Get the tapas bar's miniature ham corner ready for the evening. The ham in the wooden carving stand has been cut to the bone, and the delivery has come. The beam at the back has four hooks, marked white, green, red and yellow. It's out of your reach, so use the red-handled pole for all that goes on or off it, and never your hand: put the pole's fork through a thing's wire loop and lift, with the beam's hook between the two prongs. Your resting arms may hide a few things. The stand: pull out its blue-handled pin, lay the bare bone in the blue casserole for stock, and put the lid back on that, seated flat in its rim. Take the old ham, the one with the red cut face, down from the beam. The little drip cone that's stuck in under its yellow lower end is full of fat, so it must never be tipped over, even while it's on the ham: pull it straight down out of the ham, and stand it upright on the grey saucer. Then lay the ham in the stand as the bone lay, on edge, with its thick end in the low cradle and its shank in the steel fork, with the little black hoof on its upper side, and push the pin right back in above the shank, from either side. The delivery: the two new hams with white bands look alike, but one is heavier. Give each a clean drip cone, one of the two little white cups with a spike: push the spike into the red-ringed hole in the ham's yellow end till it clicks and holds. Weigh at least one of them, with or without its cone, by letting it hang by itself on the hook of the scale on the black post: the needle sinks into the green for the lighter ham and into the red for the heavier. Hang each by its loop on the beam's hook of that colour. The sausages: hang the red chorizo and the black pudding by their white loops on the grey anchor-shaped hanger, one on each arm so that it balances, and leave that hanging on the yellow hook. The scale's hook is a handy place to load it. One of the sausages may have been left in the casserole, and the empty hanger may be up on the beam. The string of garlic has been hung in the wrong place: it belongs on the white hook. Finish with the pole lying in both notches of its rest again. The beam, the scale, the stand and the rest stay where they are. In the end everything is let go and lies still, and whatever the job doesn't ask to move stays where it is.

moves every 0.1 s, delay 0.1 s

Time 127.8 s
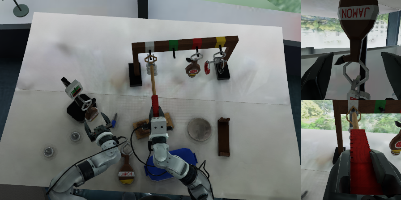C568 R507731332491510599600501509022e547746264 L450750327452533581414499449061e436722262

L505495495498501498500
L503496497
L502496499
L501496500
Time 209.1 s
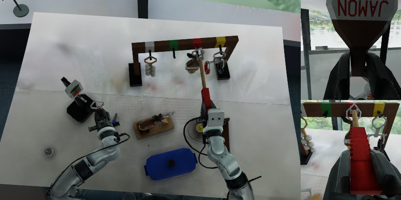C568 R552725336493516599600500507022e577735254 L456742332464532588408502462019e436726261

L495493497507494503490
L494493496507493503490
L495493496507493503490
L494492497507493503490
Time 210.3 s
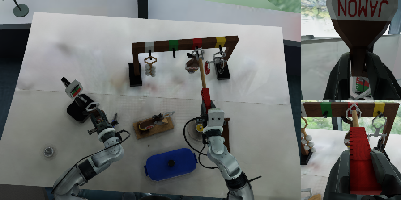C568 R552725336493516599600500507022e577735254 L452739331451520585413502450019e438728262

hold
hold
R500501499 L494499504502499500490
R500502499 L487498508504499501490
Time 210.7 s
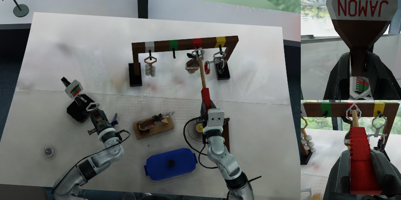C568 R552725336493515599600500507022e577735254 L452739331451519585414502450019e438728262

R500503499 L484497511504499501490
R499505499 L483497512503500500490
R499505498 L484498510
R498505498 L485499509
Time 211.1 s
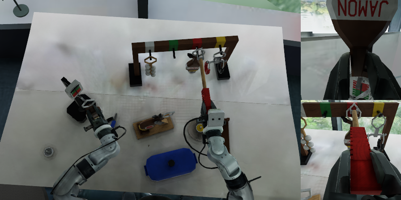C568 R552725336493515599600500507022e577735254 L448739335451516585414503450019e437728261

R498506498 L488504507
R498506498 L488506506
R498508499 L492510503
R498508499 L497512502
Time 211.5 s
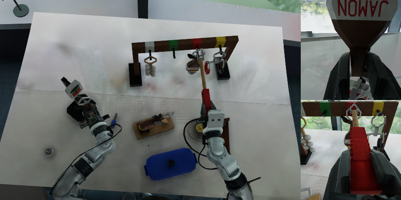C568 R552726335494515599600500507022e577736253 L444741337450516585414504449019e437729261

R498510499 L500514501e503501503
R499512499 L500515501e503500503
R499510499 L500518500
R499506499 L500517500
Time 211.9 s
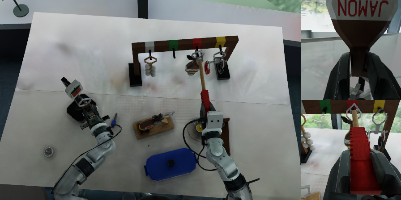C568 R552728335493515599600500507022e577737252 L443745337450516585414504449019e438730261

R499503500 L500511500
R499504500 L500506499
R499504499 L500503499499500501540
R499503499 L500503499499500501540
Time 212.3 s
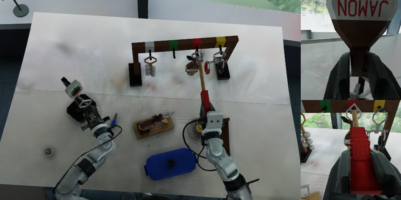C568 R552729335493515599600500507022e577738252 L443748338450515585414505449024e438731261

R499503499 L500503500499500501532
R499502499 L500503500499500501513
L500502499
hold
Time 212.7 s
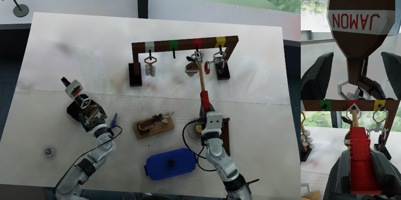C568 R552730335493515599600500507022e577738252 L443749337450515585414504449062e439731261

hold
hold
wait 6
L504499493496500497500
L509499485492500495500
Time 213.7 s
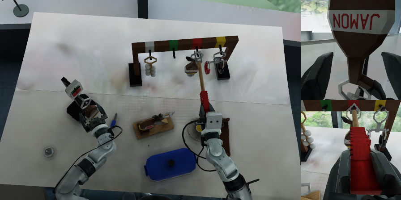C568 R552730335493515599600500507022e577738252 L444749337450516585414503449062e438731261

L513499482490501493500
L514496485492501492500
L512496487494501493500
L510497490495500494500
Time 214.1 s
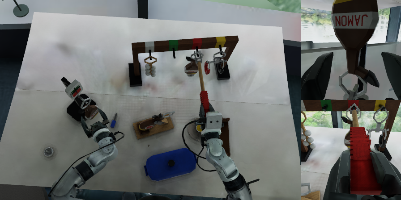C568 R552730335493515599600500507022e577738252 L447749331452528583414502449062e436728260

L507497493496500496500
L506497494497500497500
L505497494497500497500
L505497494497500497500
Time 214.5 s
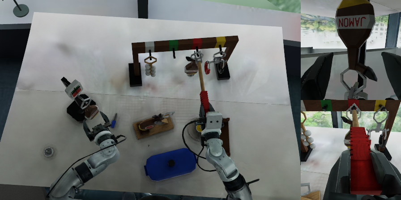C568 R552730335493515599600500507022e577738252 L449749328453535581414502449062e435726259

L505496494497500496500
L505497495498500497500
L503497498
L502497500e500494502
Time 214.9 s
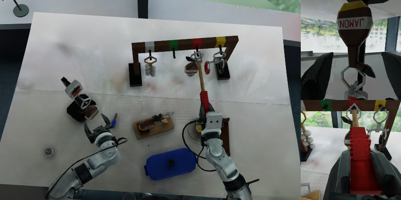C568 R552730335493515599600500507022e577738252 L450748325454539580414503449062e435725259

L501497501e500494502
hold
L500503499
hold
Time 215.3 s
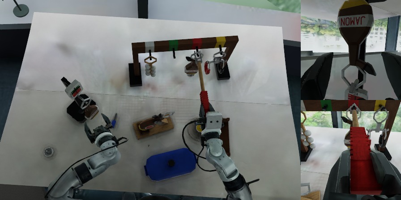C568 R552730335493515599600500507022e577738252 L451747326454539580414503449062e435724259

hold
hold
R501504500499500499490 L503508497502502492480
R502508500498499498490 L506517493503504485480
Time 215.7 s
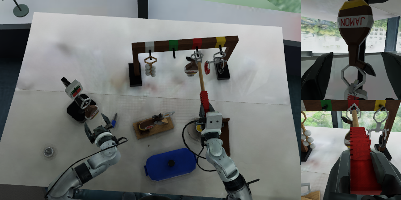C568 R552730335493515599600500507022e577738252 L451748325455539580414504449057e434724259

R502511500497499498490 L508520489505505480490
R503512500497499498490 L510516489507505478500
R502510501497499498490 L510513489508504477500
R502509501497500498490 L510512489508504477500
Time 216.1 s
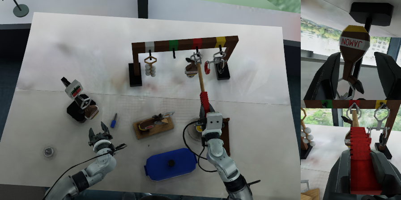C568 R552731335491517598600499509022e578738251 L452757321468546583415525454043e432726253

R502508498 L510508490508504477500
R502507495 L510505490508504477500
R502508491 L512499493509503477500
R502508490 L513496495509502477500
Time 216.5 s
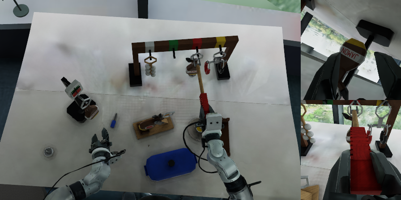C568 R552733334491518598599498510022e578738250 L455761316485547587424551460043e429728247

R503506486 L513494497508502477500
R503504481 L512494496508502477500
R503503477 L511493496508501478500
R503501476 L510492497508500478500
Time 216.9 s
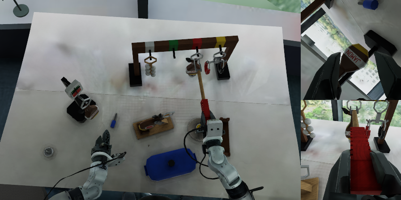C568 R553735328491519598600497509022e580739245 L459760314499541591441573466043e428729243

R502500485 L509492497508500477500
R501500493 L509493497508500477500
R501502499 L508492497508500477500
R502504499 L508490498508500477500
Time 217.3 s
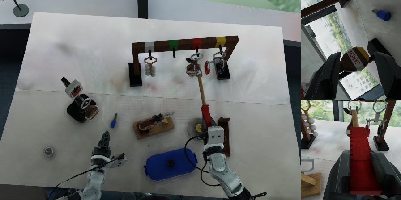C568 R553734323491518598599497510022e582739241 L461758313508533594463589472043e428731239

R502505499 L507490498508500477500
R502505500 L506490499508499477500e504516484
R502505500 L504491499508499477500e505518484
R501504500 L502489500508498478500
